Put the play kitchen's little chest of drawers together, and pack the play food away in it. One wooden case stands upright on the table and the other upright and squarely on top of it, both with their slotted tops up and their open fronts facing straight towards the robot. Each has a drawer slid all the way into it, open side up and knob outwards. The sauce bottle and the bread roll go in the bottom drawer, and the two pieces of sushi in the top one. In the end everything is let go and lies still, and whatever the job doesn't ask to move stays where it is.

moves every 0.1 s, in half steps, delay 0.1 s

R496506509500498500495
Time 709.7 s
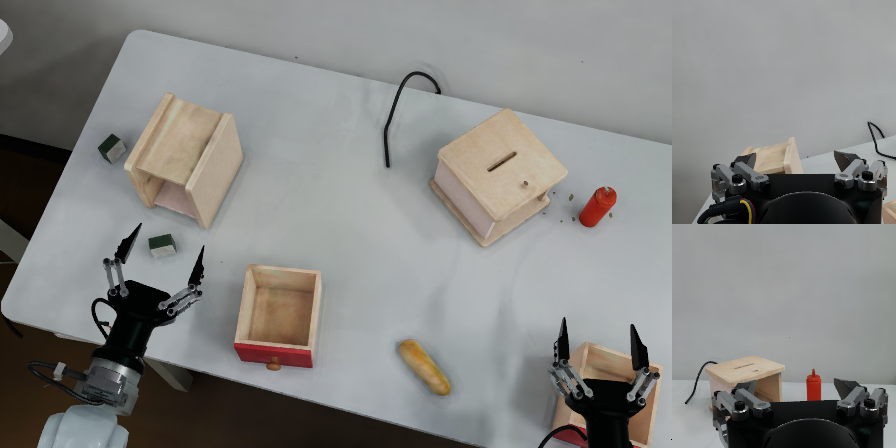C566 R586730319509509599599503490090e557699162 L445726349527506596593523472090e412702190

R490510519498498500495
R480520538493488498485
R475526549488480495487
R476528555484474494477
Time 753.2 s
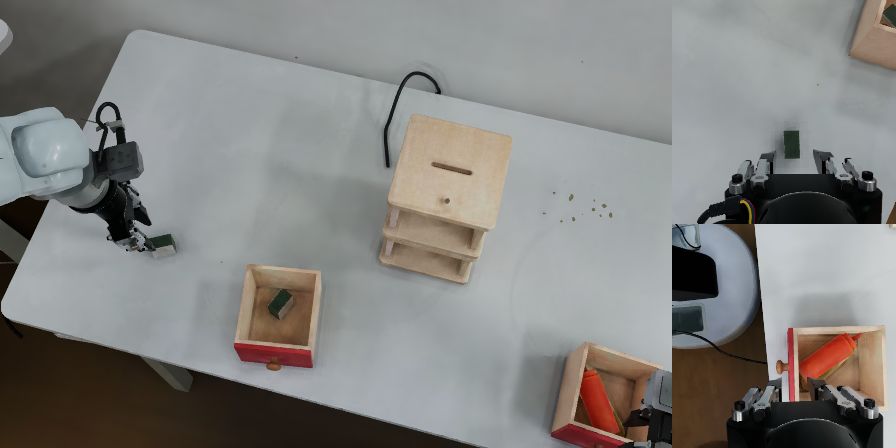C566 R594745282490599504534500594031e613595231 L428758359517599504524500403045e376621306

L499498504
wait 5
R498512500 L502510501
R496522501 L504520501499500502500
R498542499498498500500 L506538499
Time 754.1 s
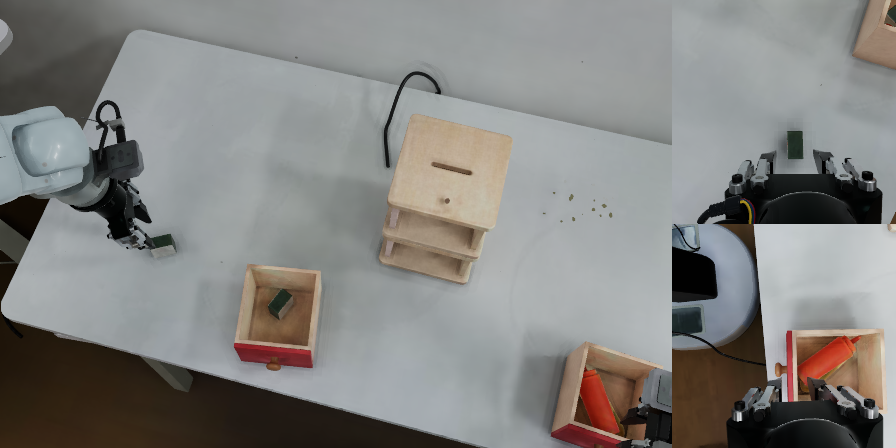C566 R593746283489599504534499594031e614598231 L429759360516599504524500403045e377622307

R498556499e519556512 L509548502
R497554497e518556508 L506546499
R493548496 L506538499
R497536497 L504528499500502500492
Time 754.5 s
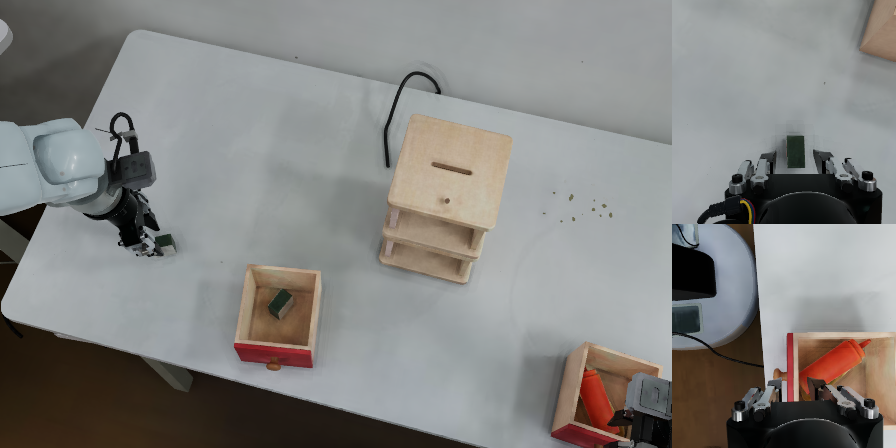C566 R592756284489599504533500595031e616605234 L430768360516599504524500403045e381626310

R499528496 L504524499500502500492
R501516498498502500469 L502512500500500500460
R503508497498502500469 L502504500500500500461
R503504497500500498481 L502500500500500500474
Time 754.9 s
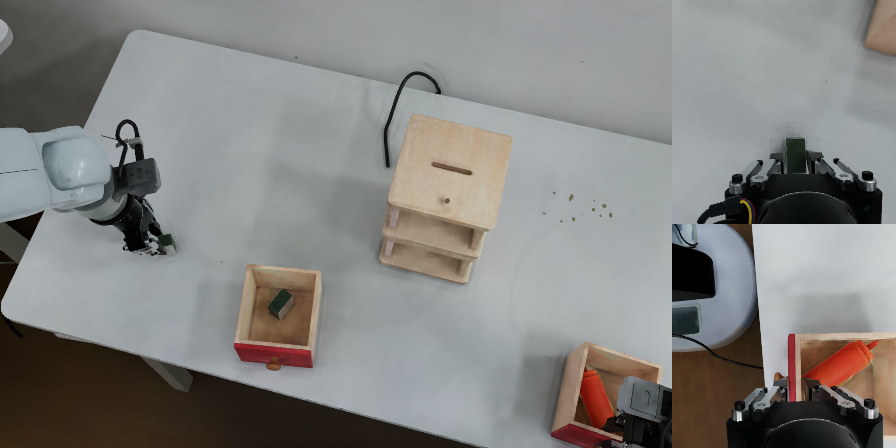C566 R592759283489599503533501594012e617607236 L430770360516599504523500403022e382628311

R502502500500500498489 L502500500500500500479
R502502500500500500489 L502500500500500500479
R502502500500500500489 L502500500500500500479
hold
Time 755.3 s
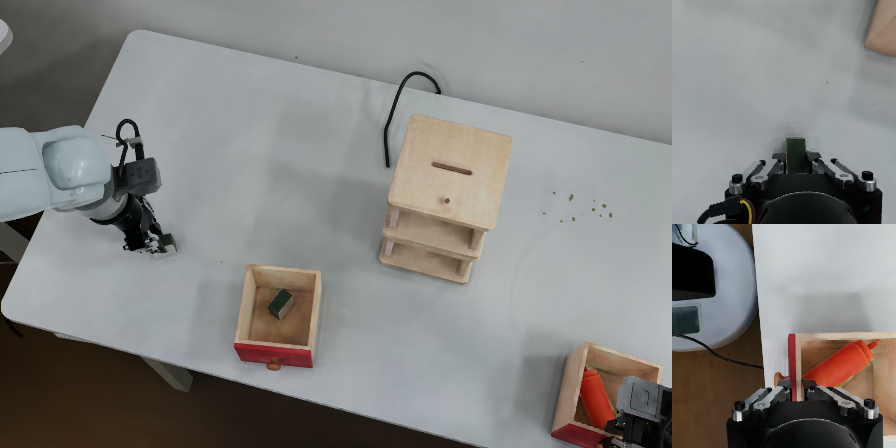C566 R592759283489599503533501594013e616607236 L431770360516599504523500403022e382628311

hold
R501490498 L500488498
R501476498 L500476498
R487458505 L505454497500502500490
R473448517e501480471 L510442491500504500490e491456488
R451458526e500490490 L526436488500512498490
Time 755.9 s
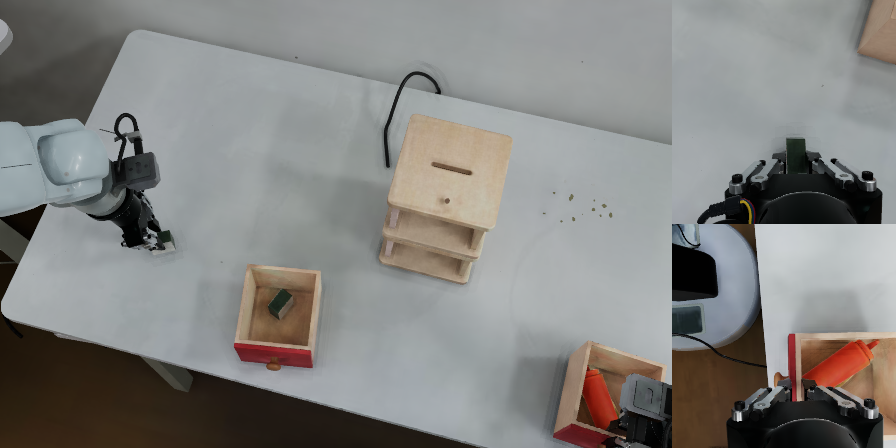C566 R590752283490599502533502594012e616605235 L432763360516599504522500402022e380623310

R434474535506498501490 L532440480500520500490
R426490533 L539444476500524500490
R426500524 L545448473500526500490
R428504524502496500490 L547452472500528500490
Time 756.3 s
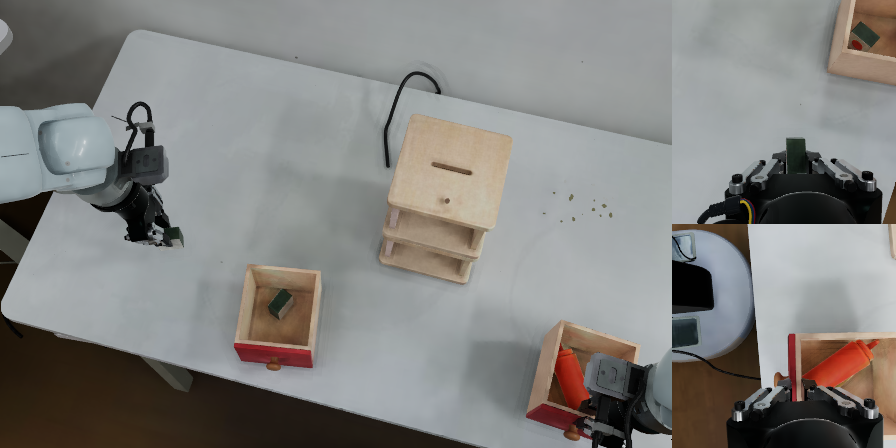C566 R577749290490599505534499594012e615604238 L439752355516599501507500400022e381615309

R426506524 L550454469500528500490
R425506522502496500490 L552460469500528500490
R426506524 L554464466500528498490
R425506522500494500490e466500572 L555470466500528498490
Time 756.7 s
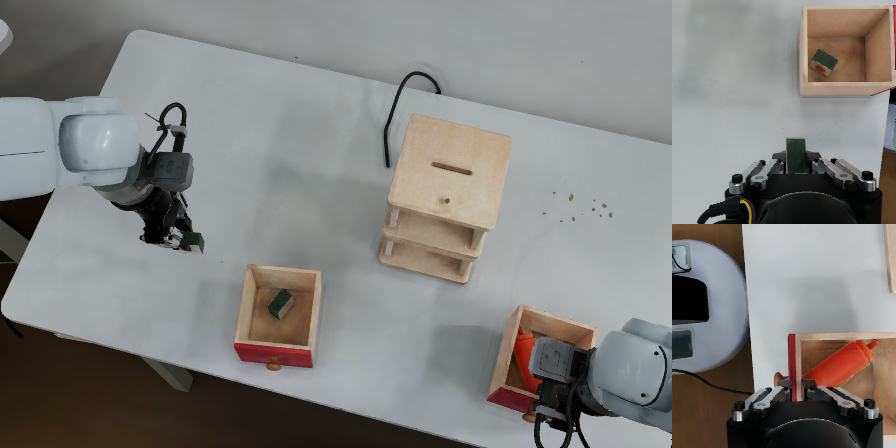C566 R564750295491599507533496594012e611606249 L449744349516599498487500401022e385609310

R426506524e459496576 L559474465500526500490
R428506524502494500490 L563482462500528500490
R430506527504496499490 L561488462500528500490
R428506524e449500570 L561494462500528500490
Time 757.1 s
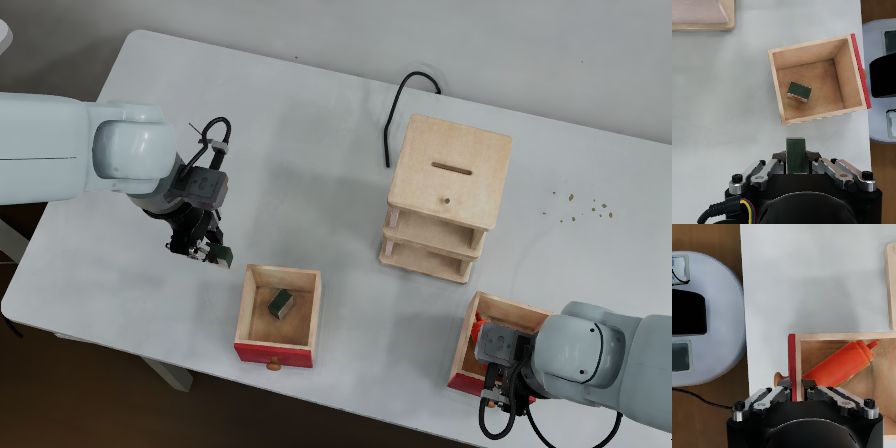C566 R550751301491599509531495595012e604607261 L461740342515599495468500405022e392606313

R426506524502496500490e438492575 L563498462498528500490
R431508529503494497490 L562502458498528500490
R435508528501494498490 L559502463500526500490
R457506517e449490545 L537500474500516500490
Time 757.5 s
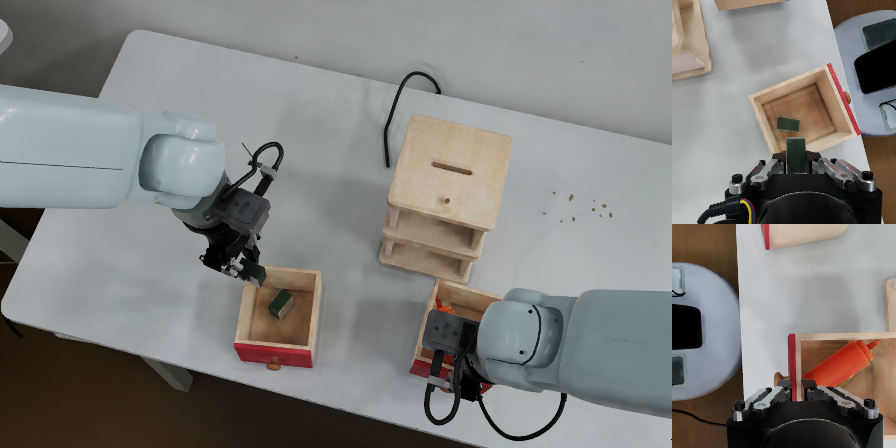C566 R536753306491599510529493595012e595608273 L473740335514599492451500413022e400605317

R464506519e443484545 L530502480500512500490
R473506523503498497490 L530506480500512500490
R468506528 L534506479500512500490
R473506515e450488533 L525504484500510500490
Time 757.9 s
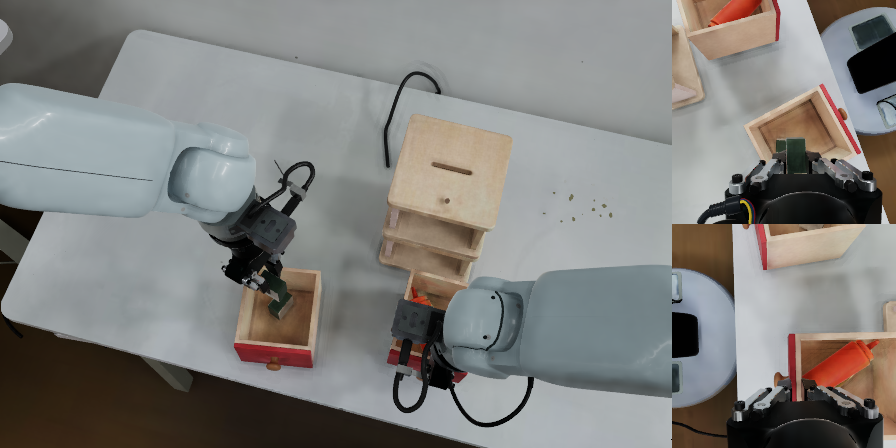C566 R530754310491599511528492596012e586607280 L479741331513599491444500417022e406605319

R483508514e448482531 L518508489500506500490
R497508519 L514510490
R497508521 L511510493
R495508514 L509510496500502498490
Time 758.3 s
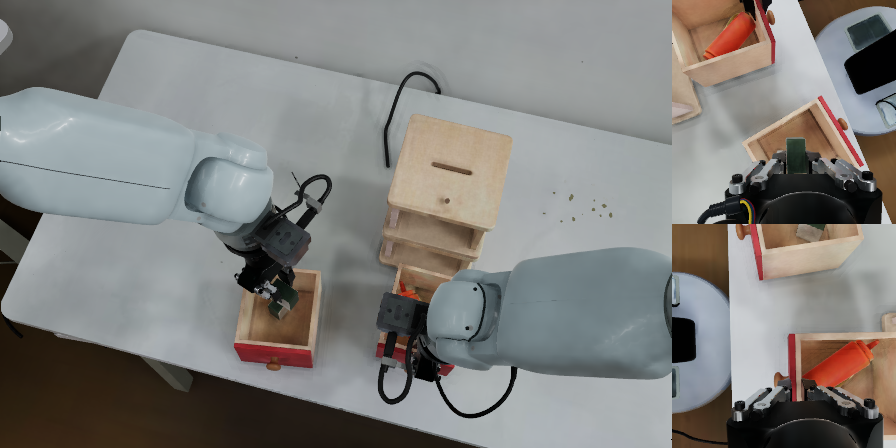C566 R527756313491599511528492596012e580606284 L482742329513599491442500419022e409606320

R492508510e479500513 L509510496
R491506513e477498514 L509510496
R497506513 L510508498
R498502511 L506504499
